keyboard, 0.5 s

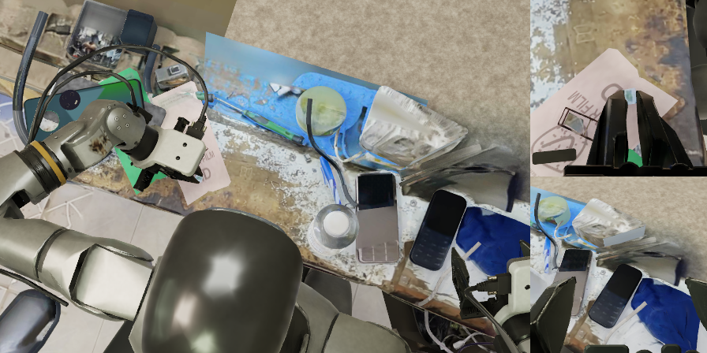R 277 815 59, -11 57 81, 99 2 12, 82. L -104 956 182, 58 77 -27, -38 -5 -93, 7. Camera 983, 0 98 19, 100 0 0

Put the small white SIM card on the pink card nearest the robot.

L> a1 f9 s1 x7
